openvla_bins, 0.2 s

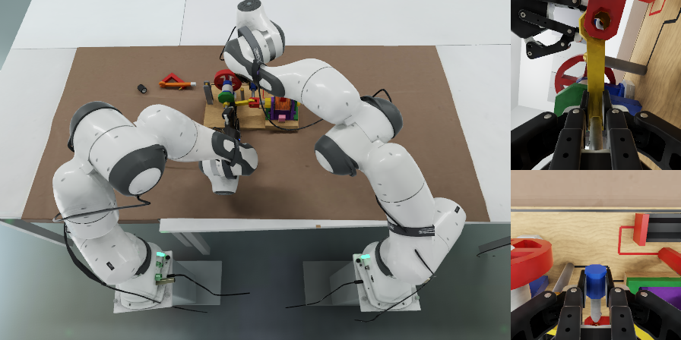R -7 -320 1198, 2 42 91, 100 2 -3, 22. L -83 -237 1180, 5 -91 41, 26 41 88, 16. Camera 1049, -2 -42 -91

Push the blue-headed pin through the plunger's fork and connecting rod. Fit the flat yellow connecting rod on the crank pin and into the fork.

128 128 128 128 128 128 1 128 128 128 128 125 129 1
